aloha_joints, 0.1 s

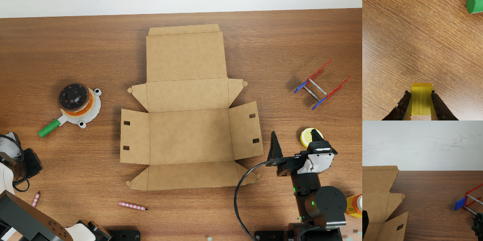R joints 3 1 2 -4 -1 3, 242 -232 183, 100 7 -5, 7 -100 -4, 94. L joints 49 84 45 -33 6 17, 203 464 50, 28 16 -95, 53 -85 1, 19. Camera 17 12 867, 36 3 -93, 0 -100 -3
[0.863, 1.473, 0.786, -0.573, 0.102, 0.305, 0.20, 0.049, 0.011, 0.027, -0.064, -0.018, 0.049, 1.00]

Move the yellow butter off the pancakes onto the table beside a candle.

[0.875, 1.499, 0.752, -0.534, 0.127, 0.328, 0.16, 0.049, 0.011, 0.027, -0.064, -0.018, 0.049, 1.00]
